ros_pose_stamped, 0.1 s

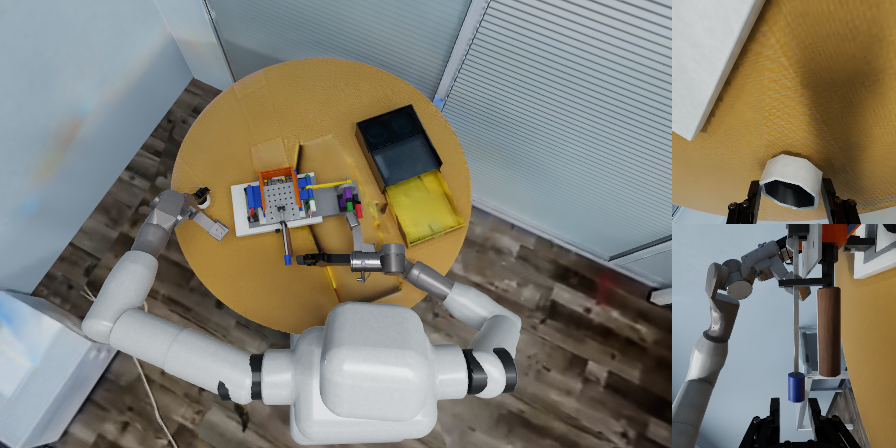R 289 142 144, 2 100 0, -1 0 -100, 26. L 523 481 34, 43 6 -90, -68 68 -28, 57. Camera 38 52 1227, 31 -1 -95, -2 -100 0
right_pose: {position: {x: 0.2892, y: 0.1425, z: 0.1440}, orientation: {x: -0.706, y: 0.010, z: -0.004, w: 0.708}}
right_gripper: {position: 0.0264}
left_pose: {position: {x: 0.5228, y: 0.4810, z: 0.0336}, orientation: {x: -0.395, y: 0.891, z: -0.062, w: 0.214}}
left_gripper: {position: 0.0565}

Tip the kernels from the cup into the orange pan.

right_pose: {position: {x: 0.2892, y: 0.1424, z: 0.1438}, orientation: {x: -0.706, y: 0.010, z: -0.004, w: 0.708}}
right_gripper: {position: 0.0255}
left_pose: {position: {x: 0.5226, y: 0.4809, z: 0.0293}, orientation: {x: -0.395, y: 0.891, z: -0.062, w: 0.214}}
left_gripper: {position: 0.0165}
